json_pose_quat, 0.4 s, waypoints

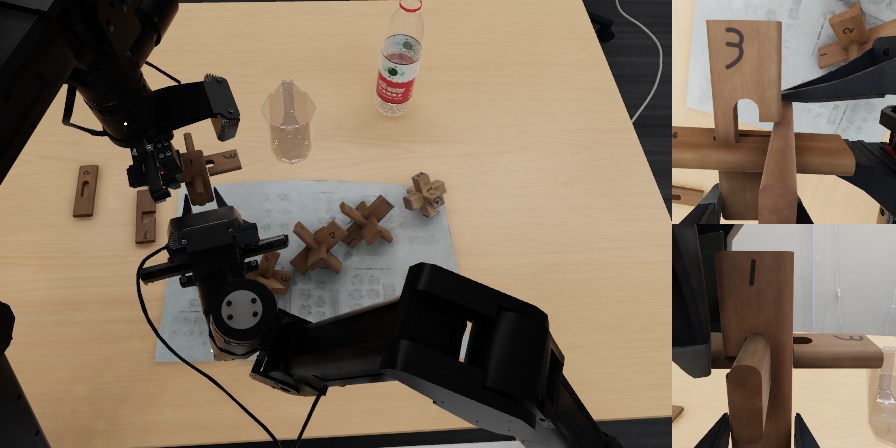R 326 134 148, 96 26 6, 27 -96 -5, 28. L 343 165 193, 2 -12 -99, -96 -29 2, 28. Camera -1 4 704, 46 -5 -88, -5 -100 3
{"right": {"position": [0.326, 0.134, 0.148], "rotation": [0.115, -0.681, -0.075, -0.719], "gripper": 0.028}, "left": {"position": [0.343, 0.165, 0.193], "rotation": [0.042, 0.800, -0.596, 0.042], "gripper": 0.028}}

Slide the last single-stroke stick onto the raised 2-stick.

{"right": {"position": [0.339, 0.138, 0.147], "rotation": [0.119, -0.675, -0.076, -0.724], "gripper": 0.000}, "left": {"position": [0.343, 0.166, 0.193], "rotation": [0.041, 0.801, -0.596, 0.042], "gripper": 0.000}}
